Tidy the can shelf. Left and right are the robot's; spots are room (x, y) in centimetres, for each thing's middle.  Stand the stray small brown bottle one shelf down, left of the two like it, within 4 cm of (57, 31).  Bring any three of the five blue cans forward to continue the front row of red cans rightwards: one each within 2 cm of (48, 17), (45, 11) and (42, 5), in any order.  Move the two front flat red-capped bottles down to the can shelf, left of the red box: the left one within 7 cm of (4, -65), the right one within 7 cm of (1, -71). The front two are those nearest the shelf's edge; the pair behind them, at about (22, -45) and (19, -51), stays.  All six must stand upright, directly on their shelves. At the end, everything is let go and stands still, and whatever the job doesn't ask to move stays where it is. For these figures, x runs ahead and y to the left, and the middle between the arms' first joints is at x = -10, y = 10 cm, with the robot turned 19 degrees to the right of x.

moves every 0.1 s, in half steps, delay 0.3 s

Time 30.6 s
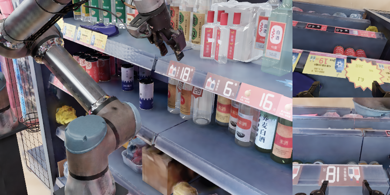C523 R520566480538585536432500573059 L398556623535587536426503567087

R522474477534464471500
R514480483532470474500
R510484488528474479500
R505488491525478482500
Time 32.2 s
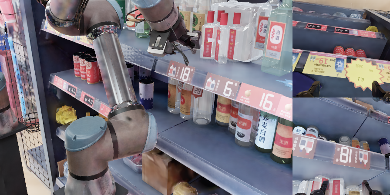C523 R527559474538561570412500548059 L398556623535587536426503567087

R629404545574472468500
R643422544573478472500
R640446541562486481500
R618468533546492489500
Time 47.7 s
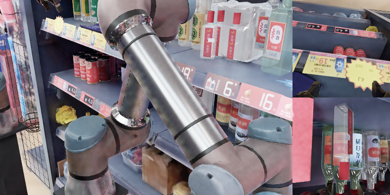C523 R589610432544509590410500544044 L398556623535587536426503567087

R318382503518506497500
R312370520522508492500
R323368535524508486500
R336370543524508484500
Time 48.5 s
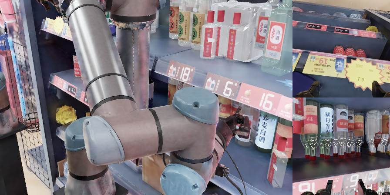C523 R549583432548495587412498548044 L398556623535587536426503567087

R486488507
R495494503
R497498503
hold
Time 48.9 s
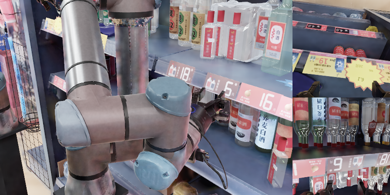C523 R541576435550489586413499550044 L398556623535587536426503567087

hold
hold
hold
hold
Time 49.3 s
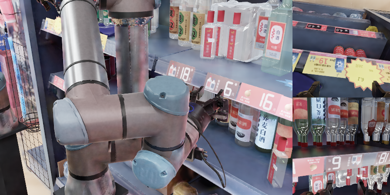C523 R541576436550488586413499550044 L398556623535587536426503567087

R509494510497500503500
R530472548492498509500
R555442603484498516500
R571404671476498519500
R566370737471498520500
R548388701476500514500
R517370733477500509500
R485362743482502503500
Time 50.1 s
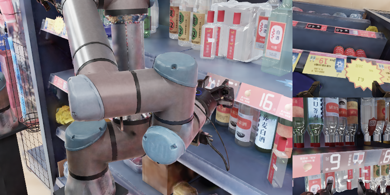C523 R546570446549495587413496549044 L398556623535587536426503567087

R478390692487502500500
R458392689491502495500
R455414648494500495500
R463438604
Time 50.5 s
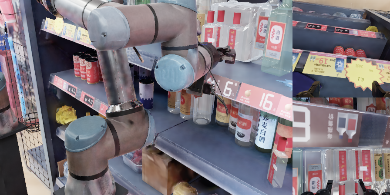C523 R550555474549507587413497549044 L398556623535587536426503567087

R473460566
R485476534
R492486516
R496492507
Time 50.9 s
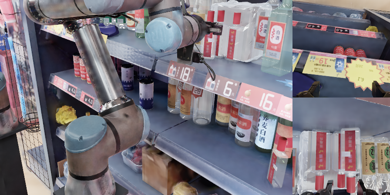C523 R546544493549509586413499550044 L398556623535587536426503567087

R497496503
hold
hold
hold
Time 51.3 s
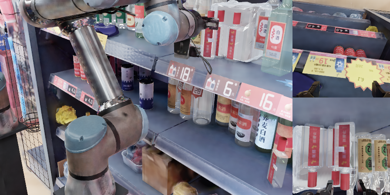C523 R544542496549509587413500549044 L398556623535587536426503567087

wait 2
R508502509500496500500
R512502520500490500500
R517504533500486500500
R519504537502482501500
R519504539502482501500
R517502533502486501500
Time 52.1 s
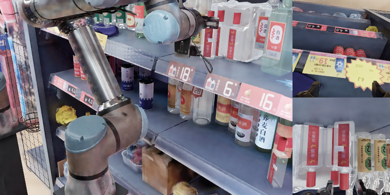C523 R545542497548509587412500548044 L398556623535587536426503567087

R516502531500486500500
R515502528500486500500
R514502527500486500500
R514502527500488500500
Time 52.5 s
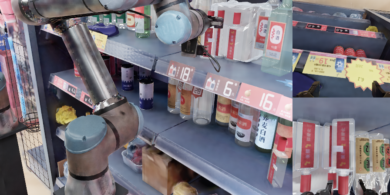C523 R547543501542509590409500542044 L398556623535587536426503567087

R514502524500488500500
R512502523500490500500
R511502522500490500500
R510502519500492500500
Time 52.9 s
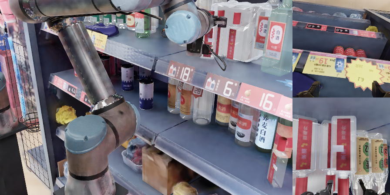C523 R548543504537509593407500537044 L398556623535587536426503567087

R507502516500492500500
R508502515500494500500
R507502514500494500500
R507502511
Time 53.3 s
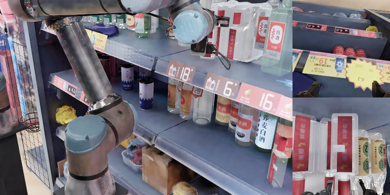C523 R550543507533509594406500533044 L398556623535587536426503567087

R504502508502496501460
R503500505502498501460
R503500503502498501460
hold
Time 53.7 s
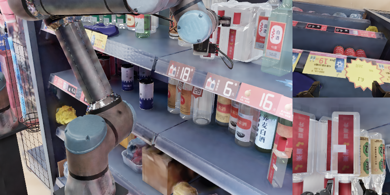C523 R550543509531509595405500531044 L398556623535587536426503567087

R502500501500500500464
R502500501500500500478
R500488500500500500479
R500474500500500500479
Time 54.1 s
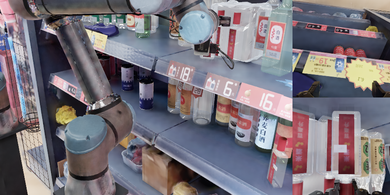C523 R551543509530509595405500530021 L398556623535587536426503567087

R500476500
R500480500
R500488500
R500494500
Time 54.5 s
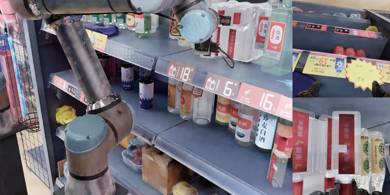C523 R551542509530509595405500530021 L398556623535587536426503567087

hold
hold
hold
hold
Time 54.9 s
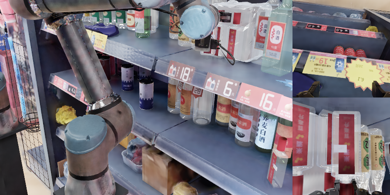C523 R551540509530509595405500530021 L398556623535587536426503567087

hold
R499500494
R505500478500506500490
R510500454500514500490
R514500423500522500490
R516498396500532500490
R517498371502540501490
R513494352503548503490
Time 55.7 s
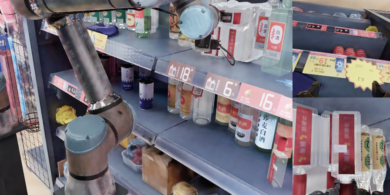C523 R552540507532509594405500532021 L398556623535587536426503567087

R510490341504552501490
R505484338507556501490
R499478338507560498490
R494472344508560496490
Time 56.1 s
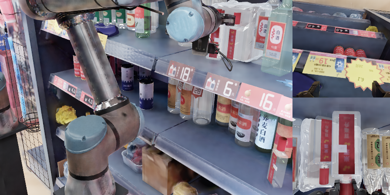C523 R554539492546508588412499547021 L398556623535587536426503567087

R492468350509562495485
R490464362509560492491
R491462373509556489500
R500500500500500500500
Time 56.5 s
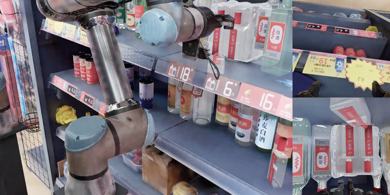C523 R554537472566506575425498567006 L398556623535587536426503567087

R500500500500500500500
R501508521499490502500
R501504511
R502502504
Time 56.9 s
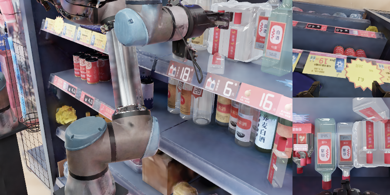C523 R553533460580502561439498580000 L398556623535587536426503567087

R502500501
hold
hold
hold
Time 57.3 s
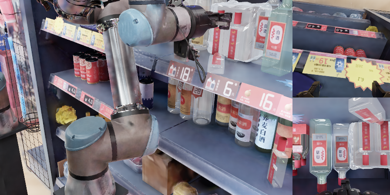C523 R554534462578503563437497578000 L398556623535587536426503567087

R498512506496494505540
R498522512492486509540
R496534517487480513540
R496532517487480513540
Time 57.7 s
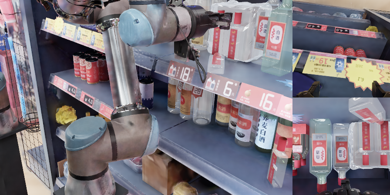C523 R554534462577503563437498577000 L398556623535587536426503567087

R497536519486478514540
R496538520484476516540
R496542523482476516536
R497534519484480513534
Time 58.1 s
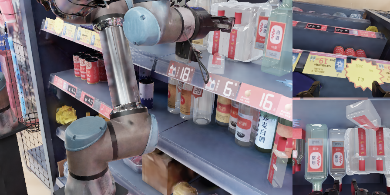C523 R553537463573509568432498573030 L398556623535587536426503567087

R497536519483478514530
R496538520480478515520
R495540522479476516506
R496544523476474516500
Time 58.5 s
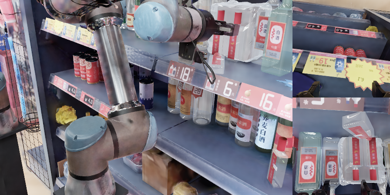C523 R553542466565518574425498567061 L398556623535587536426503567087

R495544525473472517500
R496544523473474517500
R497544526470474517500
R498542524470474517500
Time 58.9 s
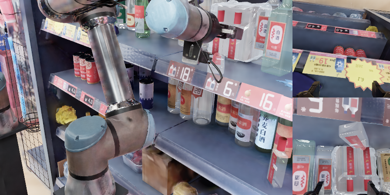C523 R553547468556528578419499559074 L398556623535587536426503567087

R496540523472474515500
R498538522472476515500
R496536520473478514500
R497534519474480512500
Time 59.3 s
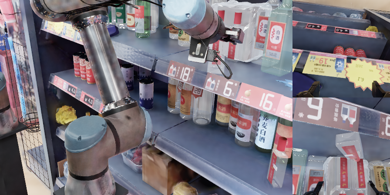C523 R552552471545541579413499550074 L398556623535587536426503567087

R499530517477482509500
R498522512482486506500
R498520512482488506500
R498518512483490504500
